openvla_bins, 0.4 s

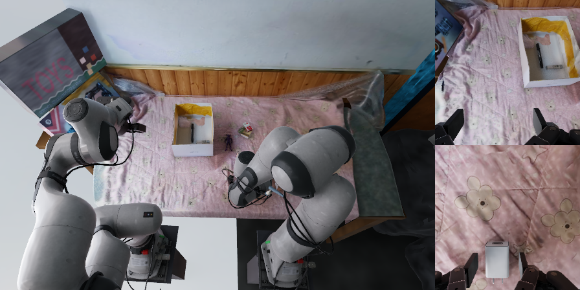R 113 239 1199, 0 54 84, 83 47 -30, 56. L -350 -58 942, 5 9 99, 100 2 -5, 89. Camera 1157, 1 -55 -84

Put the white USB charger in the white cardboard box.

127 129 131 128 128 128 163 128 128 128 128 128 128 255
